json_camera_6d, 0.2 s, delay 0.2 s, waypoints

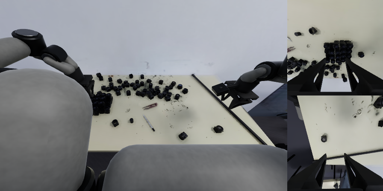R 383 35 463, -1 70 72, -8 -72 69, 48. L -271 -4 476, 0 70 72, -100 0 0, 54. Base. Camera 510, 0 -69 -72
{"right": {"position": [0.383, 0.035, 0.463], "rotation": [-0.997, 0.048, -0.059, -0.076, -0.717, 0.693], "gripper": 0.048}, "left": {"position": [-0.271, -0.004, 0.476], "rotation": [0.003, 0.718, -0.696, -1.000, 0.005, 0.000], "gripper": 0.054}, "base": [0.000, 0.000, 0.000]}

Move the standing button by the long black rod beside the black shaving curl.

{"right": {"position": [0.384, 0.056, 0.464], "rotation": [-0.997, 0.053, -0.055, -0.076, -0.712, 0.698], "gripper": 0.049}, "left": {"position": [-0.271, -0.004, 0.476], "rotation": [0.013, 0.709, -0.706, -1.000, 0.011, -0.007], "gripper": 0.055}, "base": [0.000, 0.000, 0.000]}
